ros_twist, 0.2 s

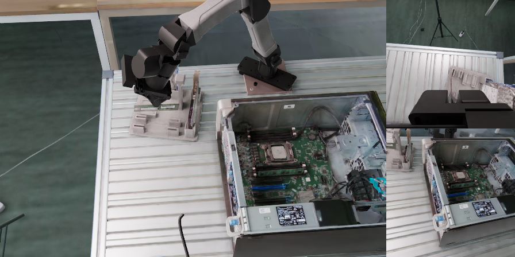R 390 -191 147, 25 -38 -89, -78 -62 4, 0. Camera 1035 308 1119, -51 -30 -80, -50 86 0

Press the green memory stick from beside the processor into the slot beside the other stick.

twist: {linear: {x: 0.016, y: 0.072, z: 0.106}, angular: {x: -0.12, y: 0.02, z: 0.66}}
gripper: {position: 0.000}
